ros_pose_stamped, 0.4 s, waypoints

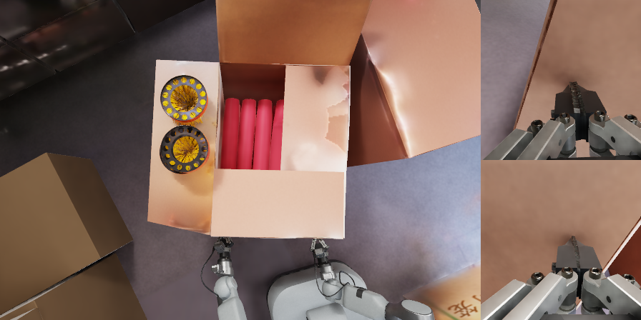R 403 -40 416, 96 -6 -26, 3 -95 32, 0. L 527 400 415, 84 -16 -51, 5 -93 38, 0. Camera 723 268 1794, 8 -2 -100, -24 -97 0
right_pose: {position: {x: 0.4027, y: -0.0401, z: 0.4159}, orientation: {x: 0.786, y: 0.110, z: 0.597, w: 0.119}}
right_gripper: {position: 0.0000}
left_pose: {position: {x: 0.5269, y: 0.4001, z: 0.4152}, orientation: {x: 0.862, y: 0.112, z: 0.470, w: 0.157}}
left_gripper: {position: 0.0000}

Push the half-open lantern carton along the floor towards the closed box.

right_pose: {position: {x: 0.4174, y: -0.0330, z: 0.4266}, orientation: {x: 0.779, y: 0.106, z: 0.607, w: 0.115}}
left_pose: {position: {x: 0.5478, y: 0.4005, z: 0.4395}, orientation: {x: 0.848, y: 0.109, z: 0.493, w: 0.160}}
